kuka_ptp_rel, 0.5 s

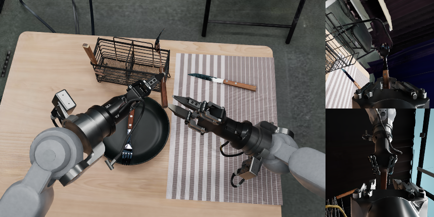R joints -5 52 -72 71 -38 29 66, 494 39 247, 22 89 39, 1 -40 91, 39. L joints 54 -56 -15 -117 -115 19 -32, 549 71 259, 76 -59 -28, 2 -41 91, 14. Camera 109 33 1030, 42 3 -90, 8 -100 0

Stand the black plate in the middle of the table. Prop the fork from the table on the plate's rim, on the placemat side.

R: PTP_REL {A1 0.58, A2 1.35, A3 0.44, A4 0.41, A5 1.43, A6 -0.62, A7 -1.99}
R: GRIP(33.6)
L: GRIP(0.0)
